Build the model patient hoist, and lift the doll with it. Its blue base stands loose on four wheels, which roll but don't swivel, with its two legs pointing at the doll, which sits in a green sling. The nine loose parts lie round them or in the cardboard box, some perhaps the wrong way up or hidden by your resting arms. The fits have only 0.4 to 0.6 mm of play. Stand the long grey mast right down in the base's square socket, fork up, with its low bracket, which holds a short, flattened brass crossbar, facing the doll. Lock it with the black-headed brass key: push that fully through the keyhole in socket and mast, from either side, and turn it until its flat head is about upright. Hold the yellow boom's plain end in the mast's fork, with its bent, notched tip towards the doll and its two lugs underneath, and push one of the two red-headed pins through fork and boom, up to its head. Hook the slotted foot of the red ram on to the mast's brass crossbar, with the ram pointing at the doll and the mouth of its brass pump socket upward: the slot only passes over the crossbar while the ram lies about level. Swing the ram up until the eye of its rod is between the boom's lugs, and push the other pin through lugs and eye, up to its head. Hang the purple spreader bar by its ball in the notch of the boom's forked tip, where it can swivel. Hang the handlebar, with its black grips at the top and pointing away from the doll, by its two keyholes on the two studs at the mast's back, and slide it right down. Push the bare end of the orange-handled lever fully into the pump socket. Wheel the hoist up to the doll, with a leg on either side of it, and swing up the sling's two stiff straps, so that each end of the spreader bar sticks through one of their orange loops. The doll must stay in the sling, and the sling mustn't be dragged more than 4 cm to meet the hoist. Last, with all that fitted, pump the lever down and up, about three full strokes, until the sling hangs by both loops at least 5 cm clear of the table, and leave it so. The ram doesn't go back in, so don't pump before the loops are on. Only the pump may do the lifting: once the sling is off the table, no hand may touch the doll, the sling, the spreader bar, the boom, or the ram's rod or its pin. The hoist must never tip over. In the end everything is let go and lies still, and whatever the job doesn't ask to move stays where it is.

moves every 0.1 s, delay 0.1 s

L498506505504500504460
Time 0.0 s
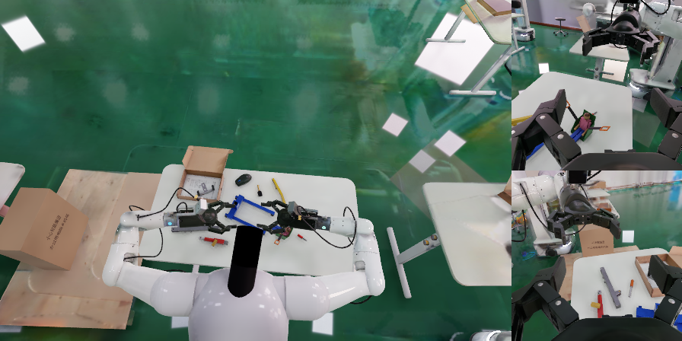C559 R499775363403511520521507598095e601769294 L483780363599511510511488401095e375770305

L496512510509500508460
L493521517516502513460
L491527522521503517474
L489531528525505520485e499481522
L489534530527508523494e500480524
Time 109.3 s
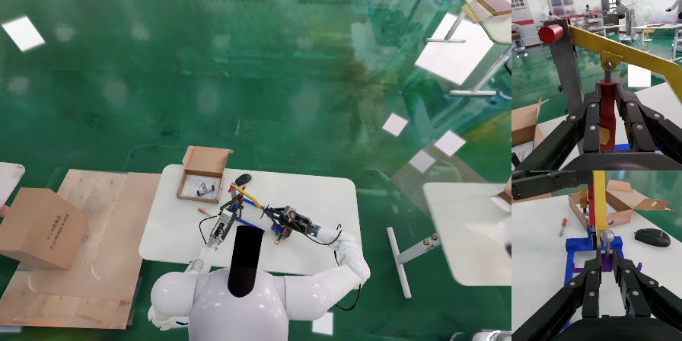C559 R512837395419528551552498585014e593776303 L483823409545498589589512456018e412802273

L503499499
R498500500 L502499499
R498499500 L502499499
R497499499
R498499499
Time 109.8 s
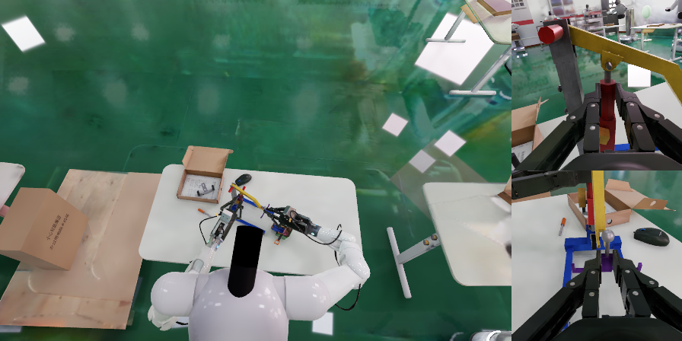C559 R512837395419528551553498585014e593776303 L483823409545498589589512456018e412802273

R498496499
R498492499
R499494498
R501498496501498501490
R502501496501497501490
R502503497501497501490
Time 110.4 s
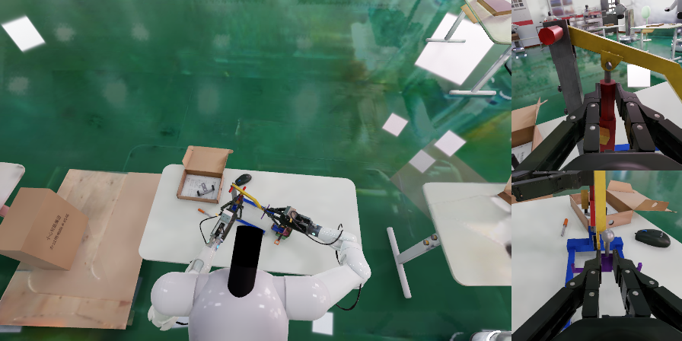C559 R513836394418528550551498586014e593776303 L484823409545498589589512455018e412802273

R499502497 L498500501
R497501498 L498500501
L498500501
hold
hold
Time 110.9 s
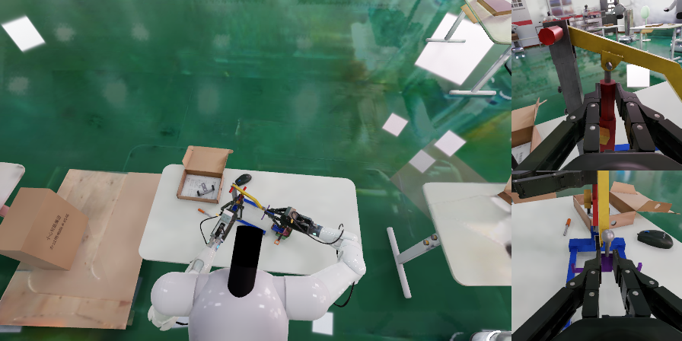C559 R513837394417527548549497587014e591777307 L484823409545498589589512455018e412802273

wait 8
R501499499499500500490
R501498498498501499490
R503499499e510494490
R506502499
R504503501
hold
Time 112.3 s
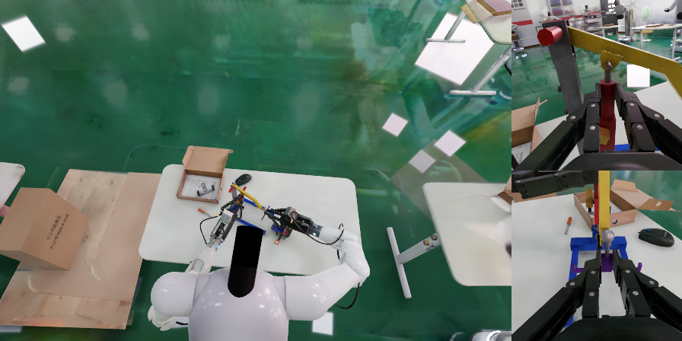C559 R513836393417528548550498587014e593775305 L484823409545498589589512455018e412802273

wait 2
R499501502
R496500503
R494500503
R493500503
R492500503
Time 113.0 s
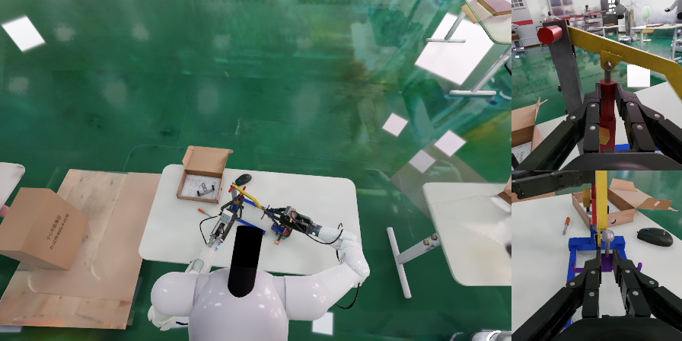C559 R512837394418529549551498586014e593776305 L484823409545498589589512456018e412802273

R492500501
R493502500 L503499499
R500500500500500500490 L503499499
R500500500 L503499499
L503499499
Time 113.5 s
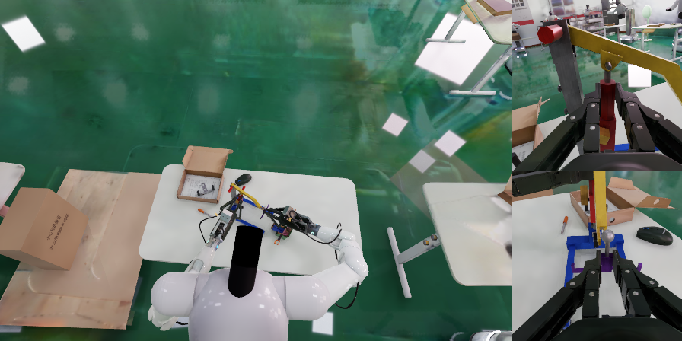C559 R512838395418529549551499586014e592776305 L483823409545498589589512456018e412802273

L503500499
R498498500 L502500499
R498498500
R498498500
R498498500
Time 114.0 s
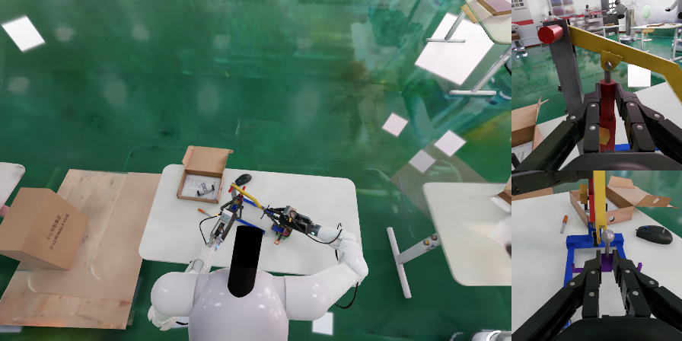C559 R512838395418529549551499586014e592776305 L483823409545498589589512456018e412802273

R498495500
R498492500
R500492499
R502495497501499501490
R505498496501499502490
R506501497501499502490
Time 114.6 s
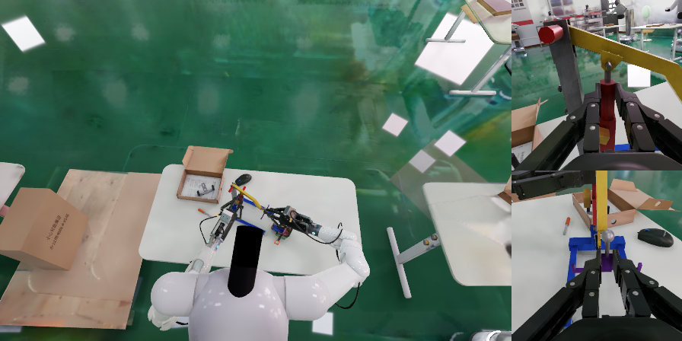C559 R512836394417528548550498587014e593776305 L484823409545498589589512455018e412802273

R504501499
L498500501
L498500501
R502502500
R502502500
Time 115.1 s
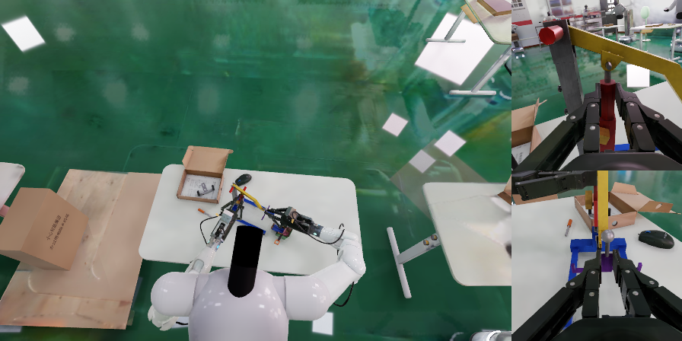C559 R513836393416526548549498587014e590777307 L484823409545498589589512455018e412802273

R502502500
R502502500
R502502500
hold
hold
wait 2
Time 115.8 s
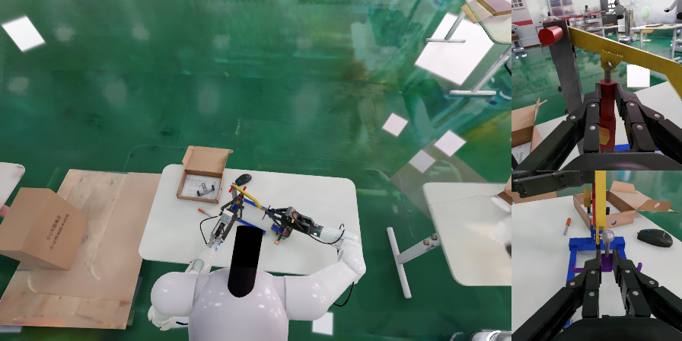C559 R514837393417527548549498587014e591777307 L484823409545498589589512455018e412802273

hold
R498498498499501499490
R497497496498502499490
R503499497498502498490
R506503499
R503502500
R501502500
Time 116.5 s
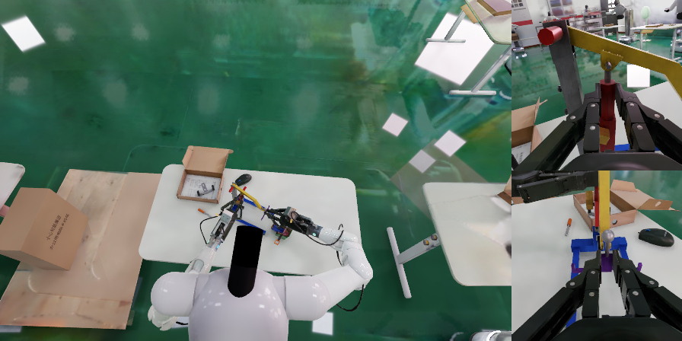C559 R513835392418529549551499586014e595774302 L484823409545498589589512455018e412802273

hold
hold
hold
R498501502
R495501503
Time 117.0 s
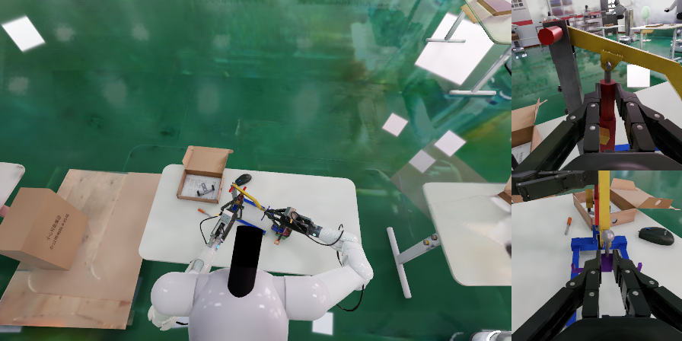C559 R513836392418529549551499586014e595774302 L484823409545498589589512455018e412802273

R494500503
R493499503
R493500504
R493499504
R495502503
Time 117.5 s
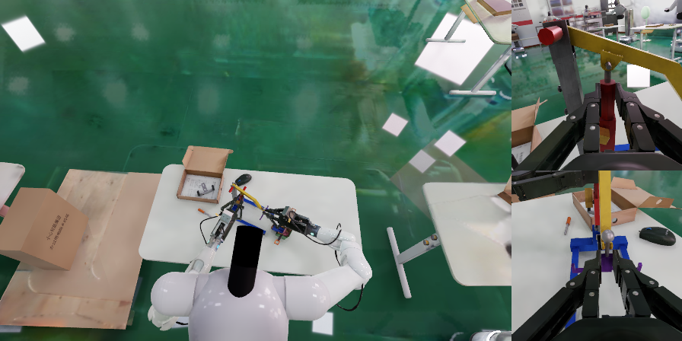C559 R511837393418530549551500586014e594775303 L484823409545498589589512455018e412802273

R497505502
R497504501
R497500500
R498499500
hold
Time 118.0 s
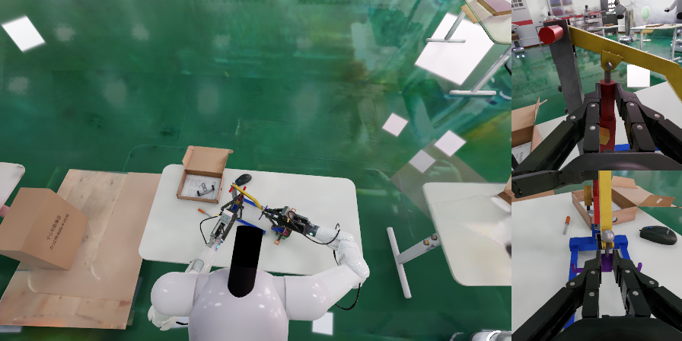C559 R510838394418529549551500586014e593776304 L484823409545498589589512455018e412802273

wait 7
R500500500501501500514 L500500500500500500514
R500500500501501500514 L500500500500500500514
R501502499499501500511 L501500500500500500510
R502502501 L502502499
L501502499
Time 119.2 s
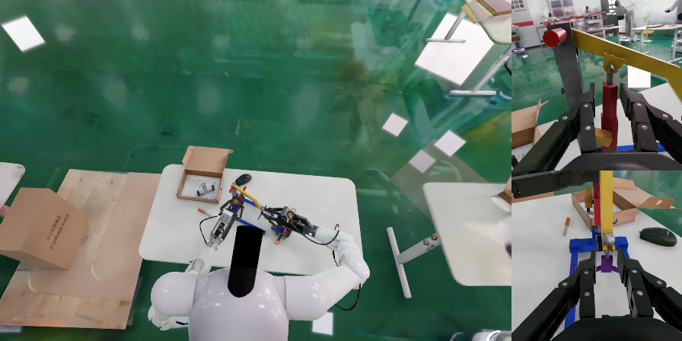C559 R509838394418529549551499586026e593776303 L484822409545497589589512456030e412802273

L501502499
L501502499
hold
hold
R508497495 L494502490501501501500
R516493491 L487502480502502502500
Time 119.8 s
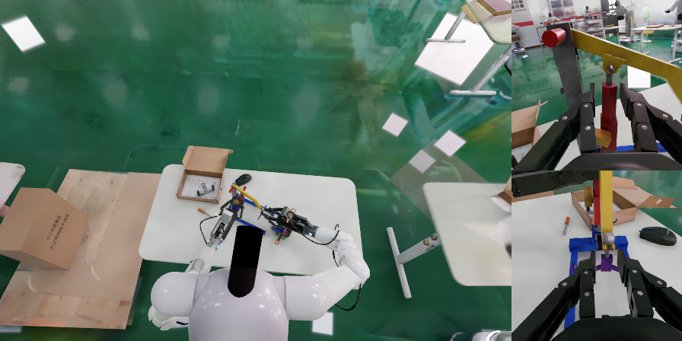C559 R510838394418529550552499586026e593776303 L484822408545497589589512456030e410801273

R526486485501499501500 L472507472503507511500
R531479482502499502500e512489491 L462510469505511518500
R514465493504498505500 L451510475507516525500
R493452504506496507500 L449512479506520530500
R473448516507496510500 L445508489506521533500
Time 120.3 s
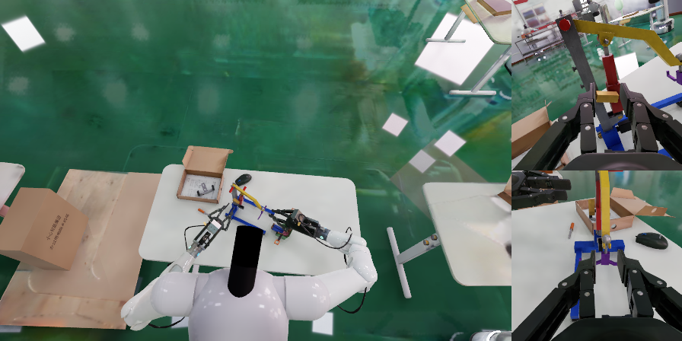C559 R518827388416523549550498587026e597773300 L469826395561504579573536442030e388787276

R463453521506496511500 L446507494505521533500
R460477519502497508500 L447507498502522534500
R463495518500499504500 L448505502501522534500
R468505515 L448502509499522534500
R471505512 L452503512496521534500
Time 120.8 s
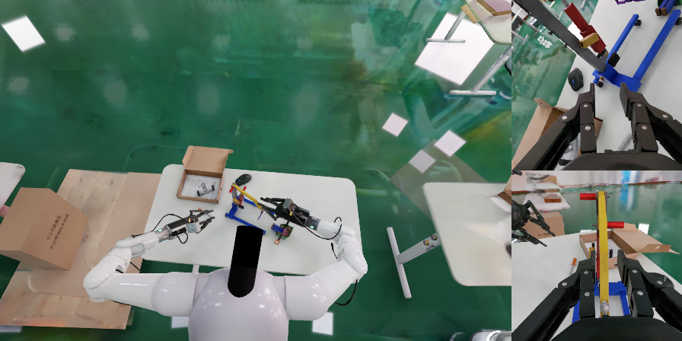C559 R503814398412511547547499588026e591775308 L446836388576543549516561422030e367757297

R478502509 L458502520495520535500
R483501506499500501500 L460506523492519537500
R487500505 L473509530490516539500
R487501505 L485510536490513539500
R491501503 L500515540495511538500
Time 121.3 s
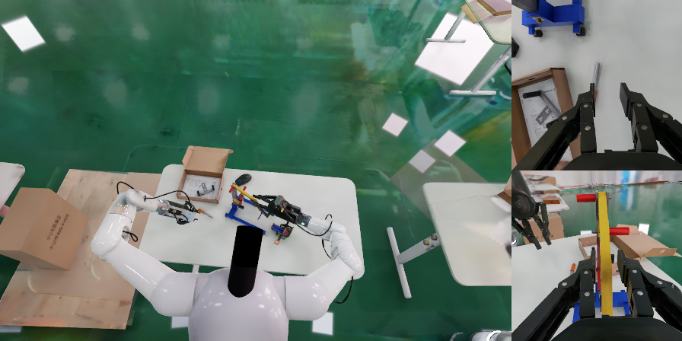C559 R495816402412510547547500588026e587778311 L425846392542589516461533414030e377742325

R495499501 L509524539497507537500
L512530533501507531500e581508551
L513532527503507525500e573520533
L507531512502505515500
L507525506501503506500
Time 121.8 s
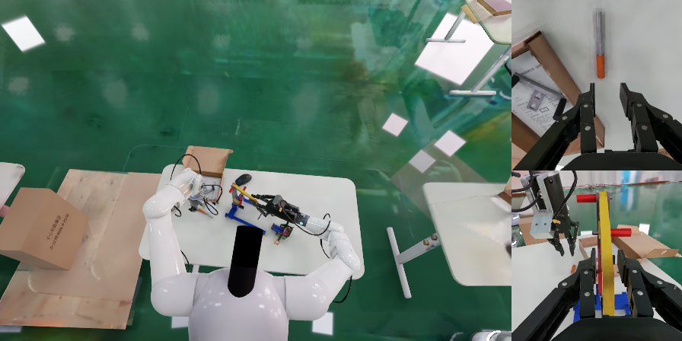C559 R493816403412510547547500588026e586778311 L424859408490599513444506417030e411741352

L501513502
L499505499
hold
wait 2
L500509501499498501500
R500500499500499499500 L499517502499496501500
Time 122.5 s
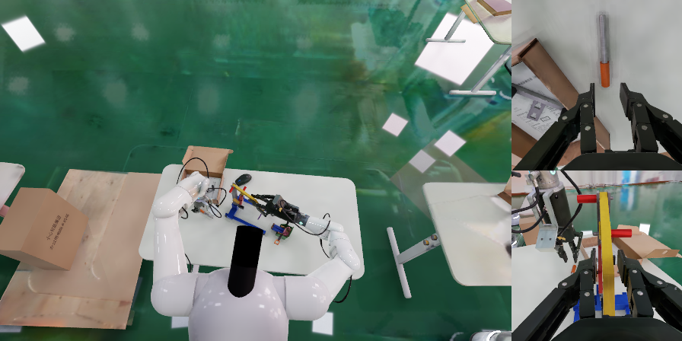C559 R493816403412510547547500588026e586778312 L424865409486598514444504417030e417745353

L503517500499497500500
R501499500500500500481 L503514499
R501500500500500500481 L502512501
R501500500500500500488 L502510501500499500500
L502508500
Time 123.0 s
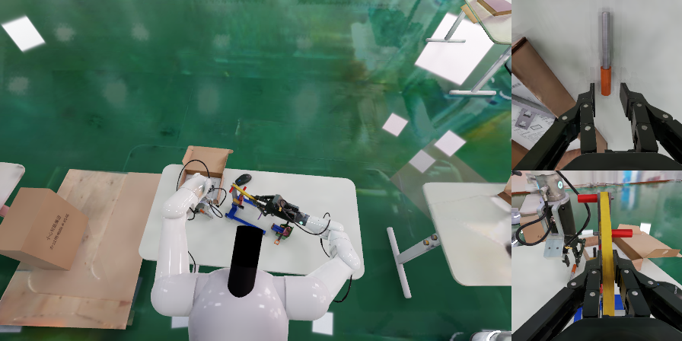C559 R493816403412511546547500589012e586778312 L423871410485598513447503415030e423749354

L502507500
L500508500
L500508501
L501506500
L503503500500499499475
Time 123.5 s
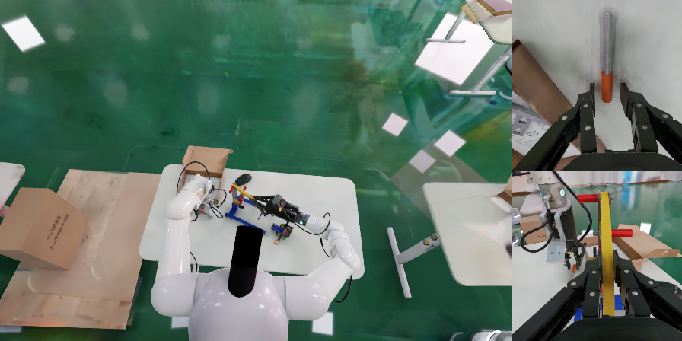C559 R493816403412511546547500589012e586778312 L423875411484598513447503415030e425752354

L503501500500500499475
L501500500500500499485
L501500499500500500494
L500500499500500500494
L500500500500500500494
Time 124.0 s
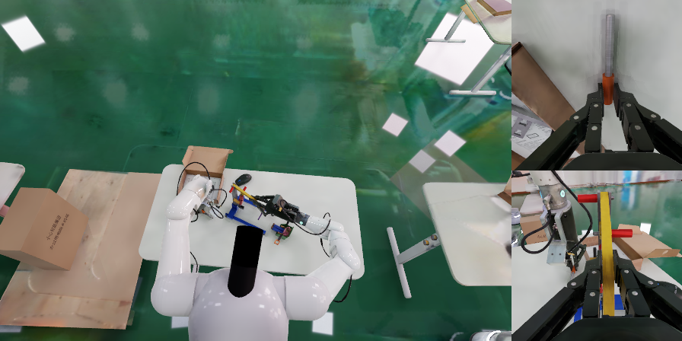C559 R493816403412511546547500589012e586778312 L423876411485598513447503415012e426752353

hold
hold
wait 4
L503495495499493496490
L507489490499486493490
L507484492500478490490
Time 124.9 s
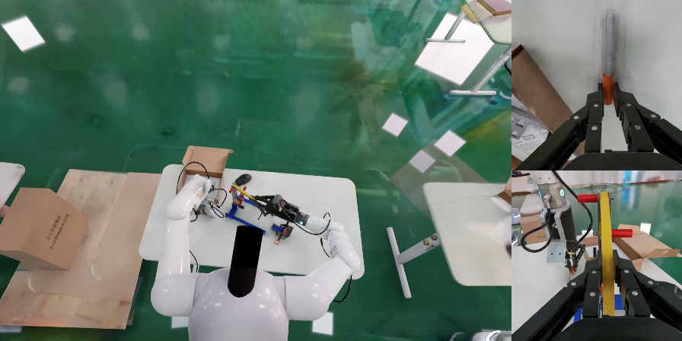C559 R493816403412511546547500589012e586778312 L425875409488599511454504412012e424751353

L507483494500474488490
L506481495499469485490
L508480495498466483490
L506480496497464483490
L507480495496464482490
